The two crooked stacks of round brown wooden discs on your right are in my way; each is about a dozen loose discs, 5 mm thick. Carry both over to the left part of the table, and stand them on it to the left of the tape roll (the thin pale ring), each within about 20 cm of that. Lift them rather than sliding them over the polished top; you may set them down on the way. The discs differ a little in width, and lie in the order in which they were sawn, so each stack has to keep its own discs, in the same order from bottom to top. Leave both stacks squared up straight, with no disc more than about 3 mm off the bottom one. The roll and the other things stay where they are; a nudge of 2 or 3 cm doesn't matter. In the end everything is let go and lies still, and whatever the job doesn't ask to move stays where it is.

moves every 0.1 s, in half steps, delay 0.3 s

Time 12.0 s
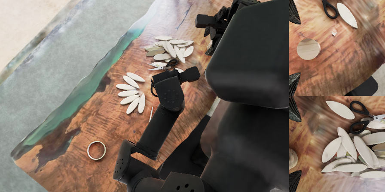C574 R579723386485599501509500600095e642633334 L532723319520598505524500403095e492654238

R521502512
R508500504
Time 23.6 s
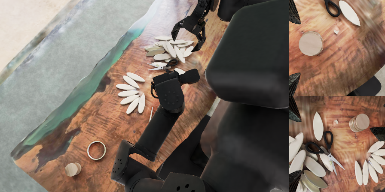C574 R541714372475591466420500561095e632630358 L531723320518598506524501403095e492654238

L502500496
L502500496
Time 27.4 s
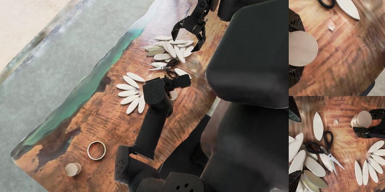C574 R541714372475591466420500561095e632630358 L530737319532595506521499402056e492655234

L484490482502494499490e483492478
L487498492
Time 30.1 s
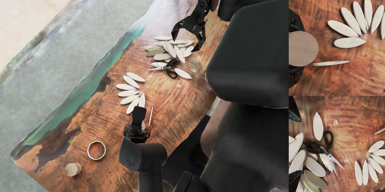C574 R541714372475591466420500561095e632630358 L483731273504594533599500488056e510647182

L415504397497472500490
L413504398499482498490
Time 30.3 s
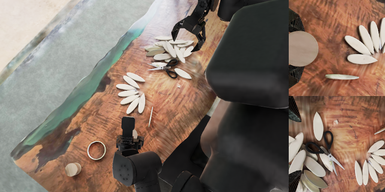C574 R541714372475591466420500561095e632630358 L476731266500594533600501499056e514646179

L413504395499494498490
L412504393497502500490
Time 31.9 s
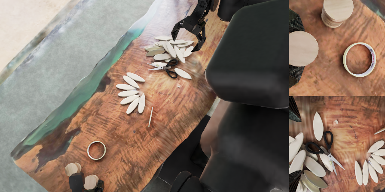C574 R541714372475591466420500561095e632630358 L435744220495595532599501513056e507638172

hold
L503500500500498500540
L500500500500498500540
L499488498500500500536
L499478498500500500520
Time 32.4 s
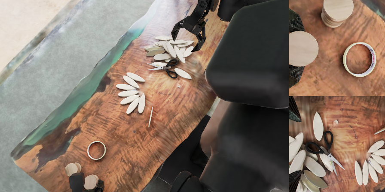C574 R541714372475591466420500561095e632630358 L436744220495595532599501513058e508638172

L500454497499500498506
L505438496
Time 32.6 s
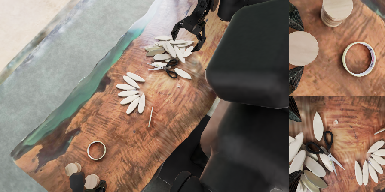C574 R541714372475591466420500561095e632630358 L435743221495594532599501513092e508638172

L500414503
L500402507
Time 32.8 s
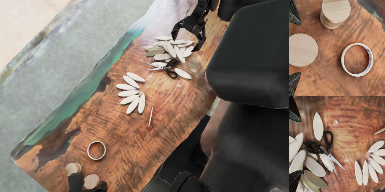C574 R541714372475591466420500561095e632630358 L436740221495595532599501513096e508636171

L498408517
L498424524
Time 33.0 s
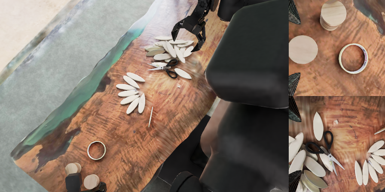C574 R541714372475591466420500561095e632630358 L436731221495595532599500513095e509634168

L500448523
L499466516
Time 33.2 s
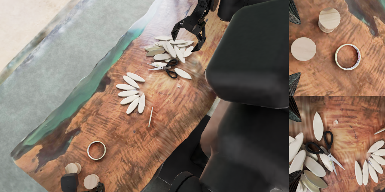C574 R541714372475591466420500561095e632630358 L435720223495595532599501513095e509631166

L500484507
L500492503
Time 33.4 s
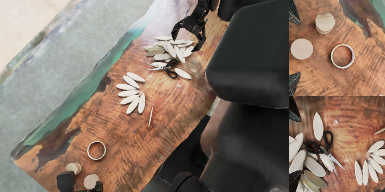C574 R541714372475591466420500561095e632630358 L435716225495595532599501513095e508630165

hold
hold
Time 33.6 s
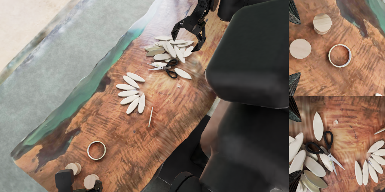C574 R541714372475591466420500561095e632630358 L435714226495595532599501513095e508630165

hold
hold
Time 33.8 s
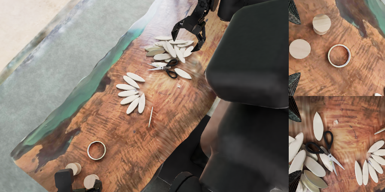C574 R541714372475591466420500561095e632630358 L435714226495595532599501513095e508630165

hold
hold
hold
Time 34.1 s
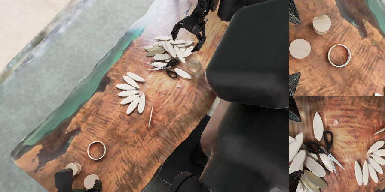C574 R541714372475591466420500561095e632630358 L435714226495595532599501513095e508630165

hold
hold
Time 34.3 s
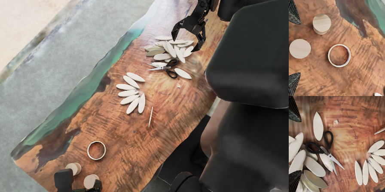C574 R541714372475591466420500561095e632630358 L435714226495595532599500513095e508630165

hold
hold
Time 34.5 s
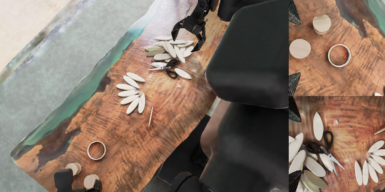C574 R541714372475591466420500561095e632630358 L435714226495595532599500513095e508630165

hold
hold
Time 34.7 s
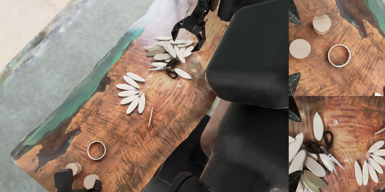C574 R541714372475591466420500561095e632630358 L435714226495595532599500513095e508630165

done
